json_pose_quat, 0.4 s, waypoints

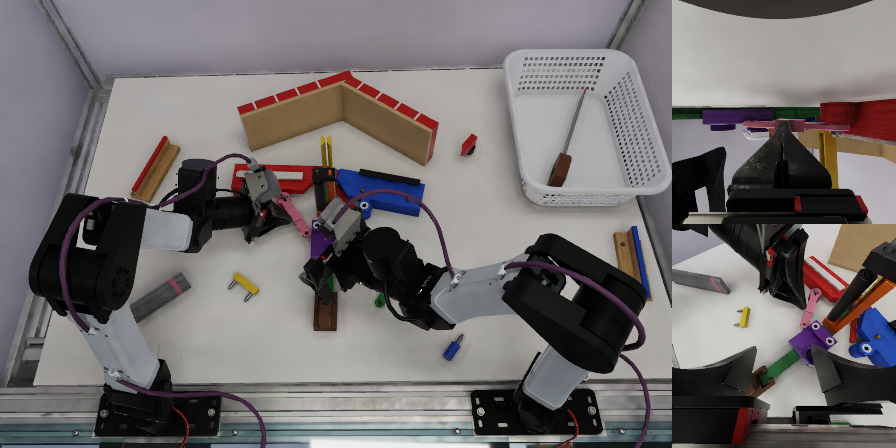R 249 42 71, 55 77 -32, 81 -59 -3, 89. L 349 108 34, 31 -88 -37, 95 32 2, 0. Camera -177 -14 929, 50 3 -87, 0 -100 -3
{"right": {"position": [0.249, 0.042, 0.071], "rotation": [0.273, -0.729, -0.361, -0.514], "gripper": 0.089}, "left": {"position": [0.349, 0.108, 0.034], "rotation": [0.461, 0.486, 0.670, -0.320], "gripper": 0.000}}

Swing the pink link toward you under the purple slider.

{"right": {"position": [0.249, 0.042, 0.070], "rotation": [0.274, -0.727, -0.360, -0.516]}, "left": {"position": [0.347, 0.109, 0.029], "rotation": [0.455, 0.482, 0.674, -0.326]}}
